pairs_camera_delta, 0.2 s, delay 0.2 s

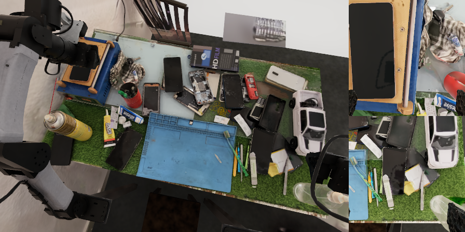R 364 108 435, 9 -17 98, 98 21 -5, 94. L -296 -186 612, 4 -8 100, 99 15 -3, 93. Camera 746, 0 -29 -96

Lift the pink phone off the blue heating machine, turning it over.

R: position x=+0 y=+0 z=+0 | L: position x=-32 y=+0 z=+15 rotation rx=-2.1 ry=-0.1 rz=-0.1 grip=+1
